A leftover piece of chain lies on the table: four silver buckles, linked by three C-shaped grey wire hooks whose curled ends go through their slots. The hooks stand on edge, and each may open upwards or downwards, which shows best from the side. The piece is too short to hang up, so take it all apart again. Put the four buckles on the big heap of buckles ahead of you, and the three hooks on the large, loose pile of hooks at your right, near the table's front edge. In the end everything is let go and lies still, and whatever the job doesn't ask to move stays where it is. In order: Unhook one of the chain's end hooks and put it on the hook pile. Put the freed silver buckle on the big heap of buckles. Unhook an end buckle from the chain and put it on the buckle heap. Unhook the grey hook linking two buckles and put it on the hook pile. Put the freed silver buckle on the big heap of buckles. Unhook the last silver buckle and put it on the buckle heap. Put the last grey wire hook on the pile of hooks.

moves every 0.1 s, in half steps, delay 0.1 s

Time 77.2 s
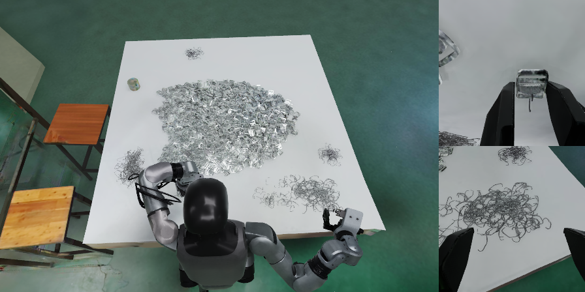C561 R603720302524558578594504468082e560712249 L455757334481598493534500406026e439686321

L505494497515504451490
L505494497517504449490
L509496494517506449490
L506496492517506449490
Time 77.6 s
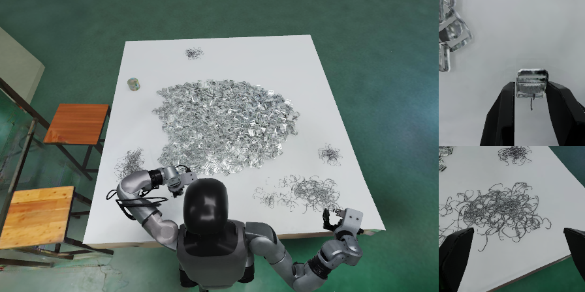C561 R603720302524558578594504468082e560712249 L454755334511599504535500406026e424684310

L506496492517506449490
L504496493517506449490
L504498493516506447490
L503498493518506446490
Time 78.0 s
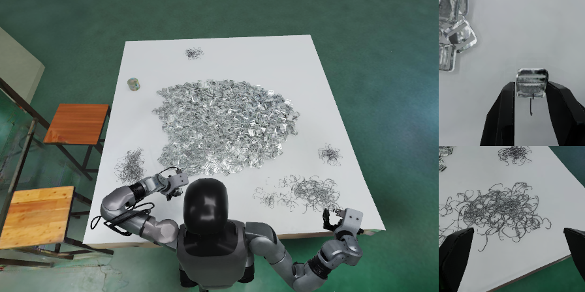C561 R603720302524558578594504468082e560712249 L455754333542590513534498406026e415686297

L500496498519504448490
L500492498519502448490
L498492499518500446490
L493492497519498448490
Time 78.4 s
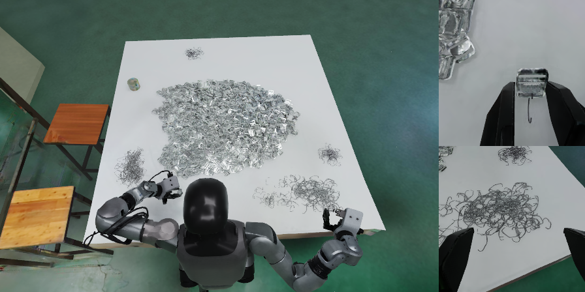C561 R603720302524558578594504468082e560712249 L455754332567571520531498405026e413689292

L492490500519498448490
L487490499513496466490
L480492501507496484490
L475496498501494498490
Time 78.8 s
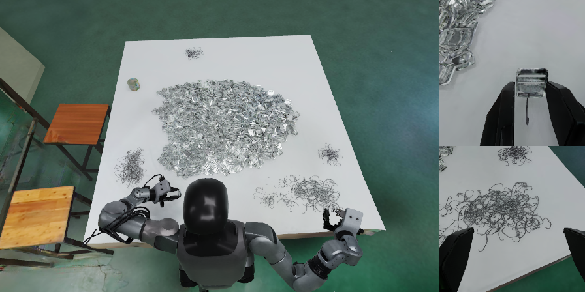C561 R603720302524558578594504468082e560712249 L454752332581553525529499404026e413693293

L475504491498494500490
L477506491496494501490
L482508492496494499490
L486508493496494499490
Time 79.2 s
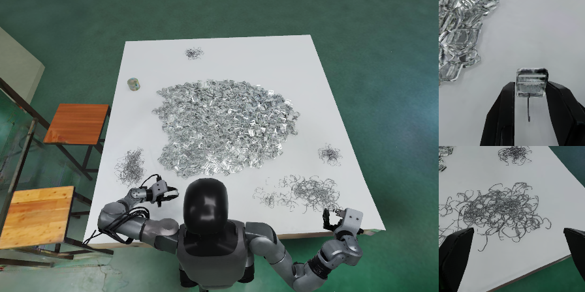C561 R603720302524558578594504468082e560712249 L452752332581552525529500404026e413693292

L488508493496494499490
L492506494496496501490
L492508494494496501490
L492508494494496501490
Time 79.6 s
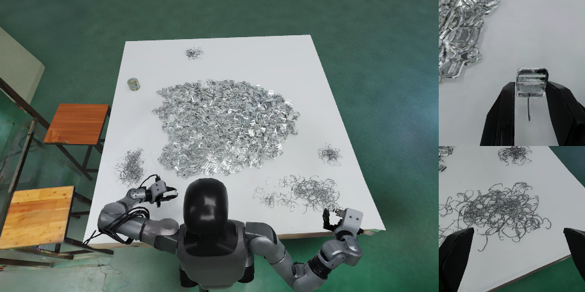C561 R603720302524558578594504468082e560712249 L452752332581552526530500405026e413693292

L490508494494496501490
L492508494496496501490
L492506494496496501490
L492506494496494501490
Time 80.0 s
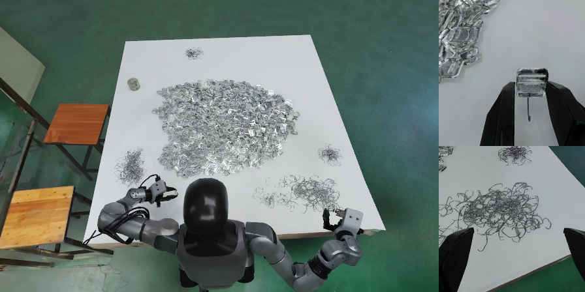C561 R603720302524558578594504468082e560712249 L452752332581552525530500404026e413693292

L492506494496496499490
L490508494496494501490
L492508494496496501490
L492508494496496501490
L492508494496496501490
L492510494496496501490
L492512494496496499490
L488514493496496499490
L486514491496494501490
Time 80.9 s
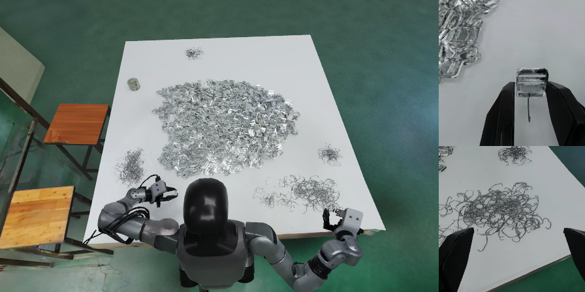C561 R603720302524558578594504468082e560712249 L452753332582552525529500404026e413693293

L484510492496494501490
L486510491496494501490
L486510493494496501490
L488508495494496499490
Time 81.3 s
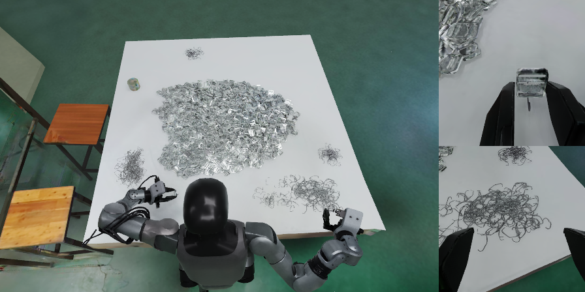C561 R603720302524558578594504468082e560712249 L450753331581552525530500404026e413694293

L490508494496494499490
L493506496496494501490
L492506494496494501490
L492508494496496501490
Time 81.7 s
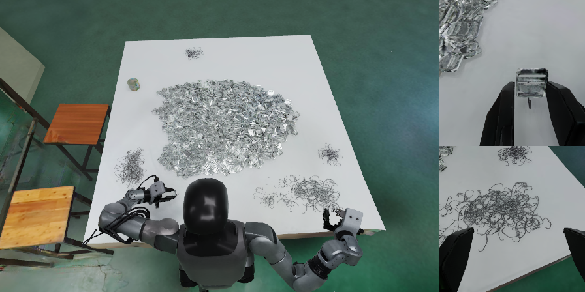C561 R603720302524558578594504468082e560712249 L450753332581552526530500405026e413694293

L492510492494496501490
L492508492494496501490
L494508491496496501490
L492508492496496501490
L492508492496496501490
L492508492496496501490
L492508492494496501490
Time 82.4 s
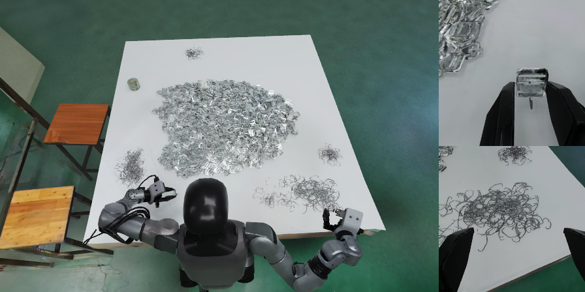C561 R603720302524558578594504468082e560712249 L450753332581552526530500405026e413694293

L492508492494496501490
L492496494494494501490
L495486495496494501490
L510460518494488508490
L524442540493482516490
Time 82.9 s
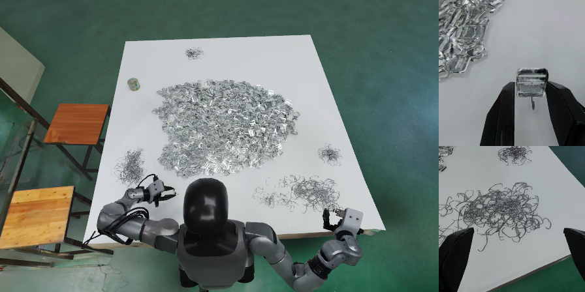C561 R603720302524558578594504468082e560712249 L450749333580553527531502405026e413691291

L537434571490470529490
L547444587486464536490
L552464601485462541490
L551478605484458539490
